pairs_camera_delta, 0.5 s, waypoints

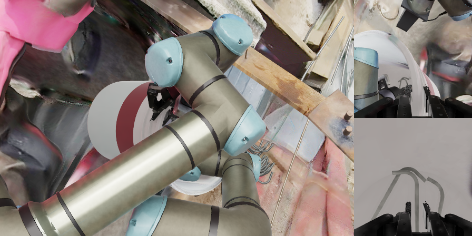R -144 64 1255, -73 18 66, -67 0 -74, 21. L -39 -4 930, -45 47 76, -88 -37 -30, 21. Camera 1242, 0 -37 -93

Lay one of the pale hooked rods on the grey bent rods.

R: position x=-3 y=+1 z=+2 rotation rx=+0.1 ry=-0.1 rz=+0.0 grip=-1 | L: rotation rx=+0.0 ry=+0.0 rz=+0.0 grip=-21
